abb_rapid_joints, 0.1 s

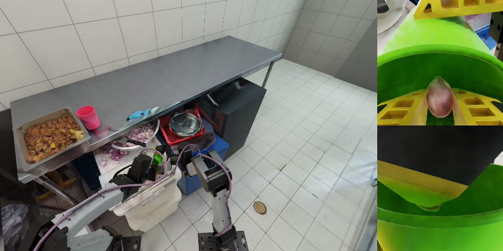R joints 24 117 52 56 -63 -73, 348 83 141, 6 100 -7, 43 4 90, 90. L joints -32 67 39 -15 -16 -14, 306 93 149, 74 -14 -65, -18 -98 0, 21. Camera -127 -69 877, 70 -4 -71, -5 -100 1
T_ROB_R: MoveAbsJ [23.6,117.1,51.8,55.6,-62.7,-73.4], vmax, fine, tool0;
T_ROB_R: g_MoveTo 89.8;
T_ROB_L: MoveAbsJ [-32.2,67.4,39.0,-14.6,-16.1,-14.4], vmax, fine, tool0;
T_ROB_L: g_MoveTo 21.0;

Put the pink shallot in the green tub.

T_ROB_R: g_MoveTo 48.8;
T_ROB_L: g_MoveTo 36.0;
